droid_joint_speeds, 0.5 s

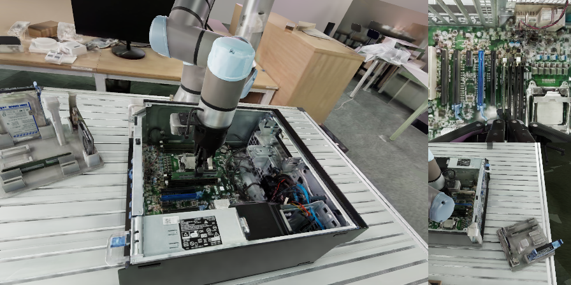R joints 62 -90 130 -131 -91 -117, 415 -69 81, 0 -1 -100, -100 2 0, 1. Camera 769 -226 506, -69 34 -63, 25 94 23

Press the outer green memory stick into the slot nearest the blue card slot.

[-0.01, 0.01, 0.01, -0.01, 0.00, -0.01, 1.00]
